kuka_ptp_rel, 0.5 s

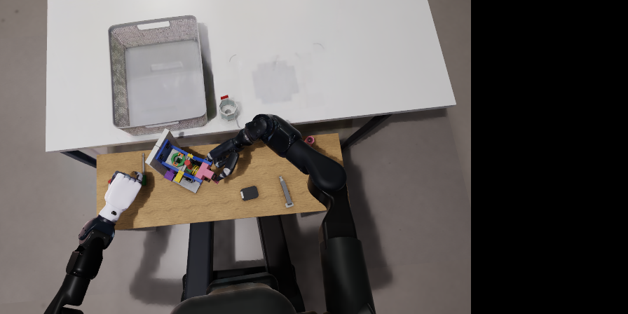R joints -66 -18 73 47 42 -7 60, 375 15 77, -83 55 4, 49 77 -42, 8, tips -54 95 158, -58 127 169, -48 91 112, -66 101 104, -85 106 97. L joints -12 48 -29 1 86 -5 16, 438 275 0, 69 5 -72, 45 -82 37, 27, tips -5 95 163, -6 148 170, 13 109 112, 26 107 111, 47 108 113. Camera 208 -24 1061, 22 -3 -97, -16 -99 -1

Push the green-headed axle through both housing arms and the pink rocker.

R: GRIP(0.0)
L: PTP_REL {A1 -3.03, A2 1.74, A3 -5.88, A4 1.65, A5 15.91, A6 1.49, A7 6.35}
L: GRIP(31.7)
